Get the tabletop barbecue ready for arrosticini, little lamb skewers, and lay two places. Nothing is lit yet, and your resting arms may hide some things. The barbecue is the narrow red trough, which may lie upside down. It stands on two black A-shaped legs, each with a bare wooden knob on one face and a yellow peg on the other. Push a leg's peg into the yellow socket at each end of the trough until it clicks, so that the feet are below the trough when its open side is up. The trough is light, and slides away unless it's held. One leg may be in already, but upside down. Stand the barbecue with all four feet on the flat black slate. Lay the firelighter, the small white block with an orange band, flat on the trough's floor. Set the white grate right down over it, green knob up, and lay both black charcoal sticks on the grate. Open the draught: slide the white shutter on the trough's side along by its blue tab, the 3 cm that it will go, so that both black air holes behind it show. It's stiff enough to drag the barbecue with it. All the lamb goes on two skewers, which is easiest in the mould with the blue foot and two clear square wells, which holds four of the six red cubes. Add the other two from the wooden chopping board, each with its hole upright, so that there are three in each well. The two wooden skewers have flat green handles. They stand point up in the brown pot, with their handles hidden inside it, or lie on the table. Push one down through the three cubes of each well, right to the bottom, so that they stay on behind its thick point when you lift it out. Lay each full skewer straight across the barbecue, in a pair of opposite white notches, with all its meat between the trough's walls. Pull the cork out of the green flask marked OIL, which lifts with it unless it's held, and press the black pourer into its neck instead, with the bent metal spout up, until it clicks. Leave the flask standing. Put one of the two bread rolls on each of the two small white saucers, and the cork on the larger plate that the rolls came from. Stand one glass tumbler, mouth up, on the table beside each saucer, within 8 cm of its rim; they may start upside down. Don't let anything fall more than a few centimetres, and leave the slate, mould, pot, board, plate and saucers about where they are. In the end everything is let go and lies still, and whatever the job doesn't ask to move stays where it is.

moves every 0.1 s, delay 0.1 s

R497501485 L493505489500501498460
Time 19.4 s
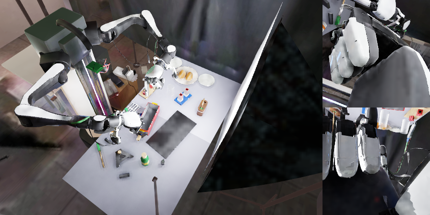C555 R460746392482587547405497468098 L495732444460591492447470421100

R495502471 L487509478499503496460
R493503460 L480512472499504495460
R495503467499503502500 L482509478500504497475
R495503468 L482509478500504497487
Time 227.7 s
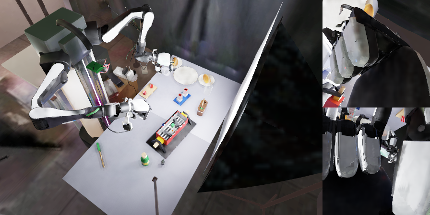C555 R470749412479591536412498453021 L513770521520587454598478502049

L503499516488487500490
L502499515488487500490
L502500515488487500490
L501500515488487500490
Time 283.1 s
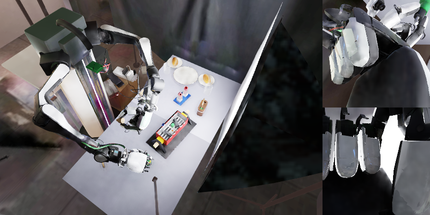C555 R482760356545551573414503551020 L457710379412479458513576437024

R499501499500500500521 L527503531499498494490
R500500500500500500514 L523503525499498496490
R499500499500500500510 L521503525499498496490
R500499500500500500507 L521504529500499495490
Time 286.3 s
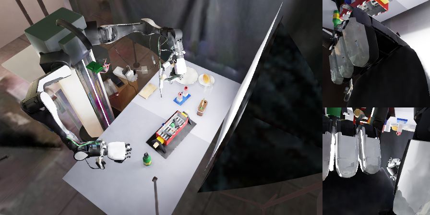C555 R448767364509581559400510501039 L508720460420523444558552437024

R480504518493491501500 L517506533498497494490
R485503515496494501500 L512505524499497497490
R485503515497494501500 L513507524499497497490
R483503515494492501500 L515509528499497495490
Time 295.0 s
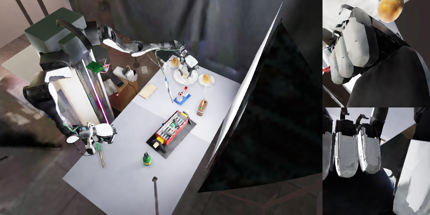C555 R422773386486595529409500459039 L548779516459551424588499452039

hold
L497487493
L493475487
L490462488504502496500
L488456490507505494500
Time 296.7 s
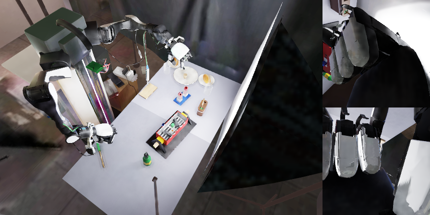C555 R422773386486595529409500459039 L531731493477590464575493434039

L491497475508509490500
L491501472509510488500
L492509475512514487500
L493512475511517488500
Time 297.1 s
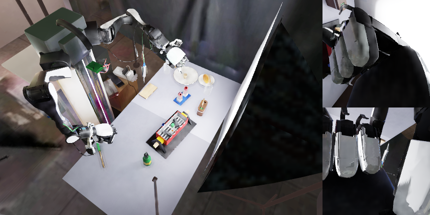C555 R422773386486595529409500459039 L528730485487596476566491426039

L495515479509518490500
L499518485509518491500
L500520489508518493500
L501520490507519494500
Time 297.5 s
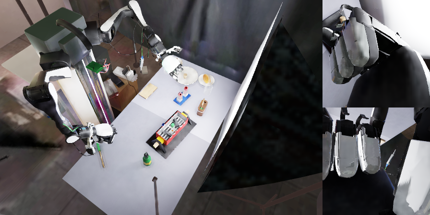C555 R422773386486595529409500459039 L526736476496599490545493411039

L502521492507518494500
L502521493507518494500
L500520492506518496500
L501519493507519496500
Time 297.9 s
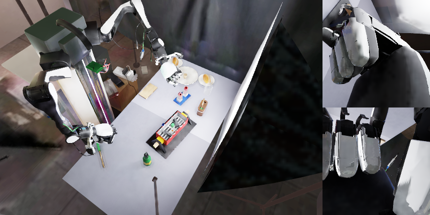C555 R422773386486595529409500459039 L526743474503600499521499402039

L504516494508519494500
L505515494508519494500
L504513492508519495500
L505511492509518495500
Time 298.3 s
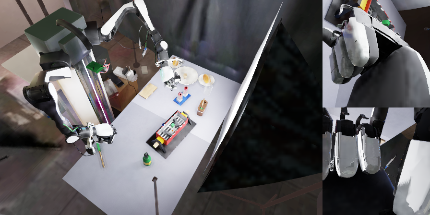C555 R422773386486595529409500459039 L527749471510599508496508400039

L506509491509518494500
L506508490509519494500
L504508490510518495500
L504507490510518496500
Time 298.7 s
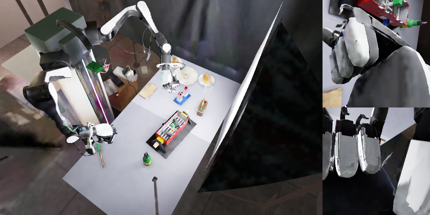C555 R422773386486595529409500459039 L528753469519597517473522406039

L504505489510518496500
L504505489511517496500
L504503488511517495500
L503503487511517496500
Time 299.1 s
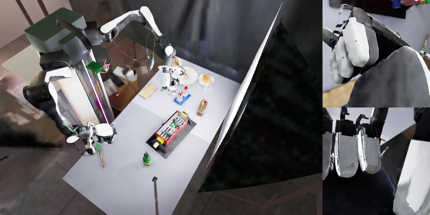C555 R422773386486595529409500459039 L529755466529592526454537419039

L503503488511515497500
L503504489510513497500
L502503490508511497500
L501503491508510498500
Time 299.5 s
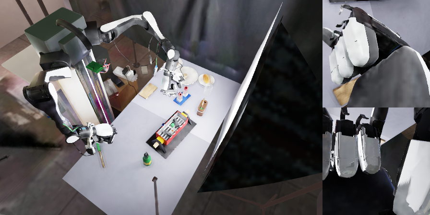C555 R422773386486595529409500459039 L531756463538587531443549434039

L502503492508511498500
L503503492508510497500
L502502494505506498500
L500500496
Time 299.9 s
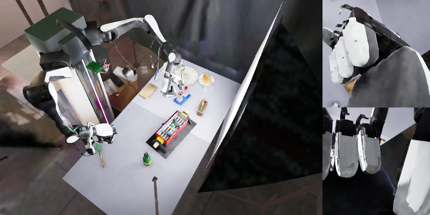C555 R422773386486595529409500459039 L531758460547581535437558449039

hold
hold
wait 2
L503506502500497502496
L505510504500495503500
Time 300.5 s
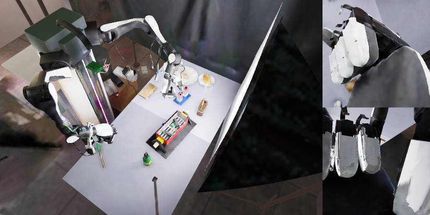C555 R422773386486595529409500459039 L531758459547581535436559451039

L505510504500496502500
L504508503500497501500
L503507503500497501500
L504507503500497501500
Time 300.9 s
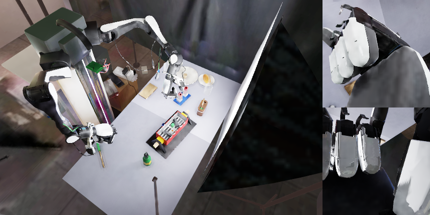C555 R422773386486595529409500459039 L533761461542582537437557447039

L504506502500498501500
L503506502
L502507502
L502506502
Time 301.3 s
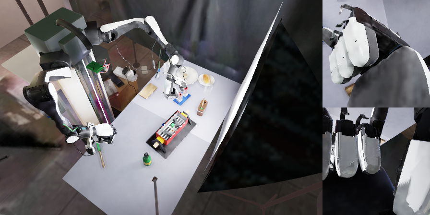C555 R422773386486595529409500459039 L534763462541583538438556446039

L501503501
hold
hold
hold
L500500500500500501462
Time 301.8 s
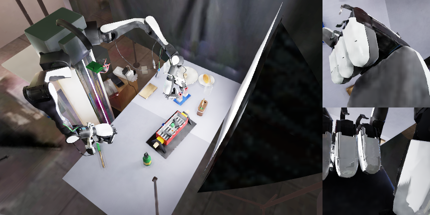C555 R422773386486595529409500459039 L535764463541583538438556445039

L500500500500500500462
L500500500500500500478
L500500500500500500486
L500500500501500500486
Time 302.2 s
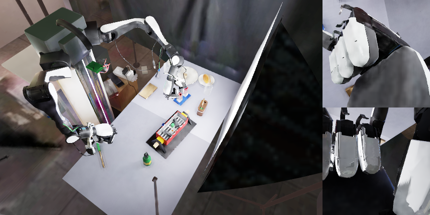C555 R422773386486595529409500459039 L535764462540583538438555445019

L500500500500500500486
hold
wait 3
L500485502
L500470503
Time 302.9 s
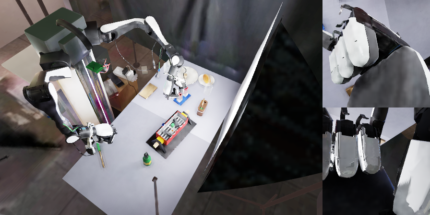C555 R422773386486595529409500459039 L535764462540583539438556446019

L504473500495494498490
L507485497491488496490
L509496496490485495490
L512499495489484495490
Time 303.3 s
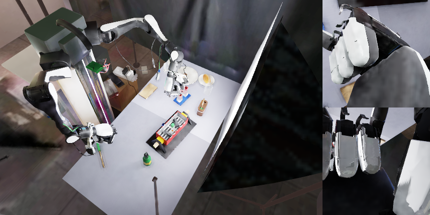C555 R422773386486595529409500459039 L537755461539585537445553435019

L512502494489483495490
L512503494489483495490
L510504494490484495490
L509504494490484495490
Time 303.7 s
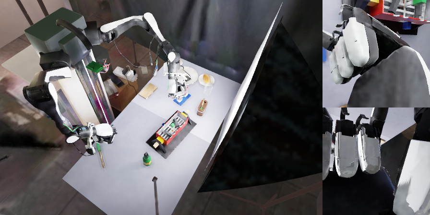C555 R422773386486595529409500459039 L541756459537587532466545418019

L507505493490484494490
L504505492491484494490
L502504493491484494490
L502502494491485493490
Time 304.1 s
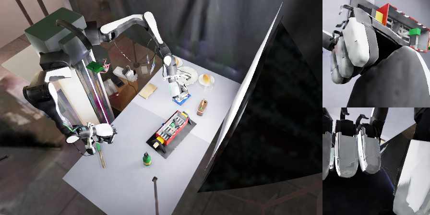C555 R422773386486595529409500459039 L545757457537588529490535407019

L499502496491485493490
L499501497492485493490
L497501499492484493490
L494503501491482496490
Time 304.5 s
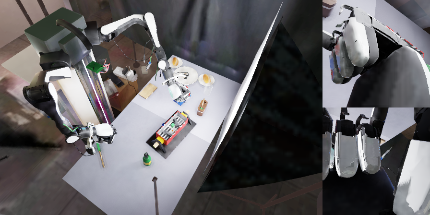C555 R422773386486595529409500459039 L546757456541587527513523404019

L491502501492483495490
L491499501492483494490
L488498503492483494490
L487498503493483495490
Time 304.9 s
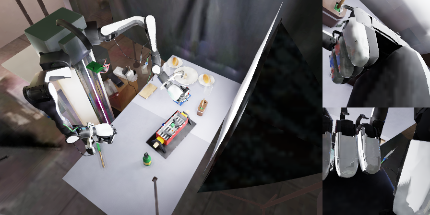C555 R422773386486595529409500459039 L545757458541587527538510408019

L485498505493483495490
L485498505492483495490
L484499506492483495490
L484500506493483496490
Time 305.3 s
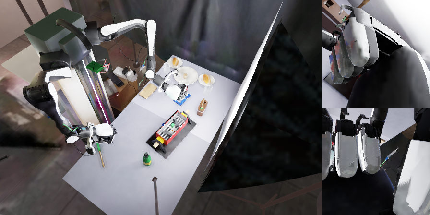C555 R422773386486595529409500459039 L540755461541587528560497420019

L489501503495490498490
L491500502495490497490
L492498504493486496490
L495498503495489497490
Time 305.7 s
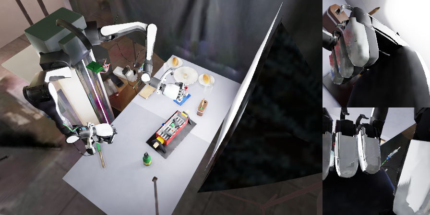C555 R422773386486595529409500459039 L536755464540587528573488432019

L497504499498496499490
L499506499
L500507500
L500508501500499500490
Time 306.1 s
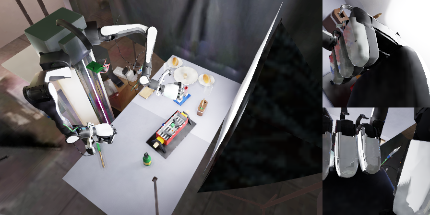C555 R422773386486595529409500459039 L535756463540588527576485437019

L500509501
L499506500
L499502500
L500500500
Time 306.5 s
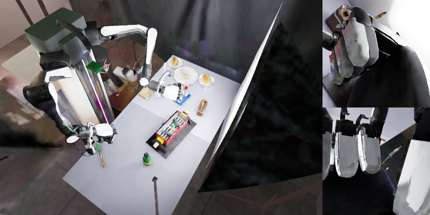C555 R422773386486595529409500459039 L535759464539588528577485438019

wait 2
L500504499500500499490
L500507500501500498490
L500507500
L499507500
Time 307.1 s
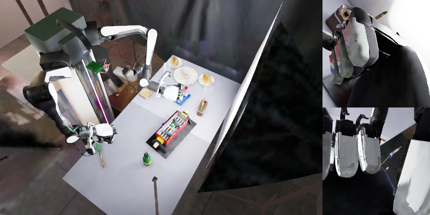C555 R422773386486595529409500459039 L535759464541587528577484438019

L500506500
L500505500
L500504500506501500490
L499503500512502499490
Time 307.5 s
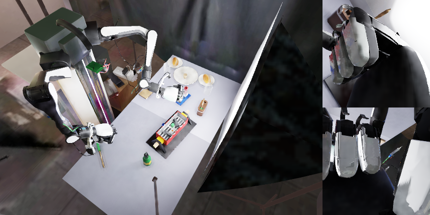C555 R422773386486595529409500459039 L535762464541586530577485437019

L499504498513501500490
L498505496512501500490
L498504495512501500490
L499504495512501500490
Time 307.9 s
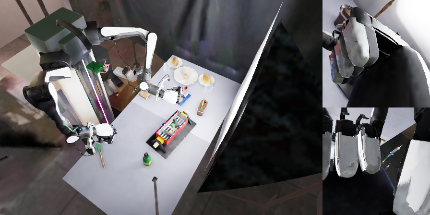C555 R422773386486595529409500459039 L535762464543578545576496435019

L499504496506501500490
L499503497
hold
hold
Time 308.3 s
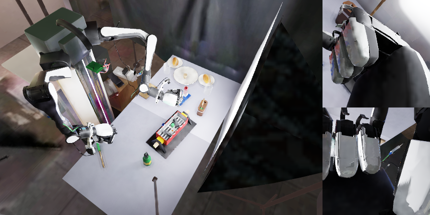C555 R422773386486595529409500459039 L534763463544575550574501433019

hold
R489503493500501500495 L500500500500500500522
R477506487500501500495 L500500500500500500522
R468509484 L500500500500500500515
R467510485 L500500500500500500510
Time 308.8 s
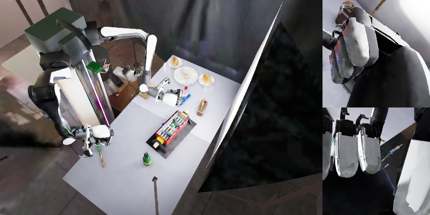C555 R418774382487595529409500459039 L534763463544575550575501433025

R474514489 L500500500500500500507
R481518492 L500500500500500500506
R490518497 L495493496500499500505
R497515500 L492487492
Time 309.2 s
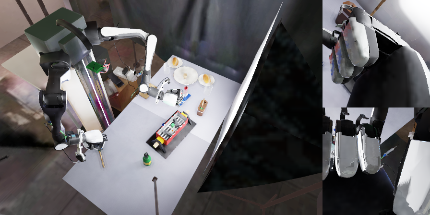C555 R409778378486595529409499459039 L534763463544574551575501434029

R500511501 L491487490
R500507501 L493492492
R500505501 L494495494
R500504500 L495494496
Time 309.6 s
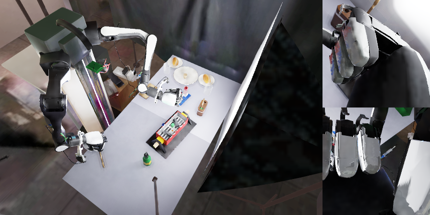C555 R408782378486594530409499459039 L533759460544574551575500434030

R501503500 L495494496
R501502500 L495494495
R501502500 L495494495
R501503500 L495494495
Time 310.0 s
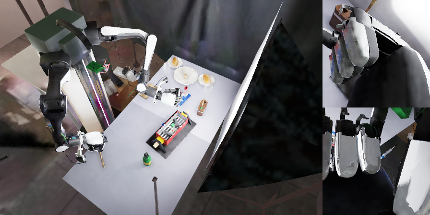C555 R408783378486594530409499459039 L531756459544574551576500434030

R501503500 L496495496
R501503500 L497497498
R500503500 L498499499
R500503500
